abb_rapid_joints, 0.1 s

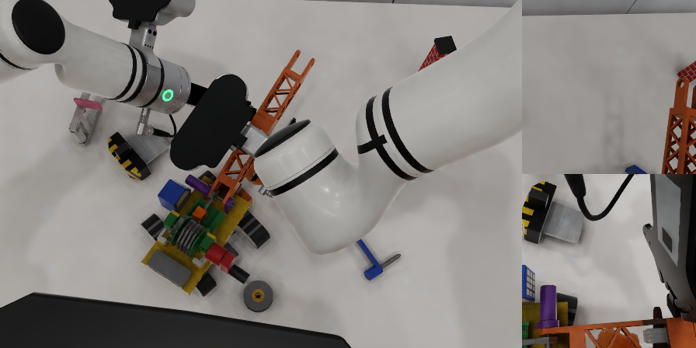R joints 91 93 -2 91 49 -52 -112, 394 -67 101, 47 3 -88, 71 -60 36, 17. L joints -73 -96 -14 -41 32 -34 23, 447 -32 109, 18 -59 -79, -48 -75 45, 0. Camera 97 -34 756, 38 -2 -93, -4 -100 0
T_ROB_R: MoveAbsJ [90.7,92.8,-1.8,91.5,49.4,-52.0,-111.8], vmax, fine, tool0;
T_ROB_R: g_MoveTo 16.9;
T_ROB_L: MoveAbsJ [-73.3,-96.3,-14.0,-41.2,31.9,-33.8,23.1], vmax, fine, tool0;
T_ROB_L: g_MoveTo 0.0;

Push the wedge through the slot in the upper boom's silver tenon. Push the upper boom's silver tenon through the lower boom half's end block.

T_ROB_R: MoveAbsJ [91.3,94.4,-0.4,92.2,51.0,-56.7,-106.8], vmax, fine, tool0;
T_ROB_R: g_MoveTo 2.4;
T_ROB_L: MoveAbsJ [-73.3,-95.3,-14.3,-40.8,31.5,-35.1,23.9], vmax, fine, tool0;
